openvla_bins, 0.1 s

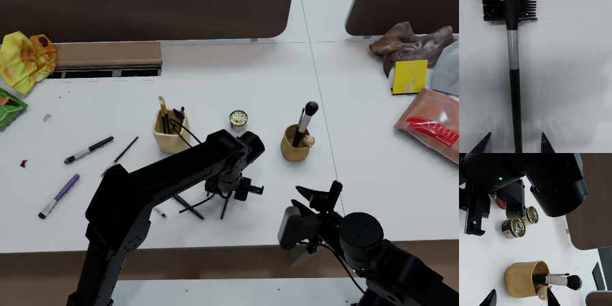R 144 89 691, -49 -50 71, 18 -86 -49, 32. L -4 109 875, 0 46 89, 96 24 -13, 31. Camera 849, 0 -45 -89

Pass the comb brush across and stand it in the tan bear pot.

128 128 128 128 128 128 97 128 129 130 128 128 128 93
